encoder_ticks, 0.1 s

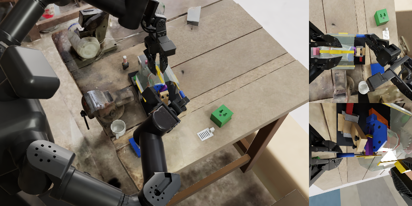R joints -67 -45 85 -112 -11 44 7, 588 -55 77, 72 39 -57, 65 -10 75, 15. L joints -118 22 -117 -82 49 39 -64, 529 72 182, -4 -17 -99, -99 13 2, 27. Camera 103 -640 1211, 27 47 -84, 87 -49 0
1283,1538,3013,776,1919,2553,2124,15,705,2301,712,1120,2606,2489,1318,27

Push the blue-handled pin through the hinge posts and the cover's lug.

1283,1546,3013,781,1919,2561,2123,0,705,2301,712,1120,2606,2489,1318,28
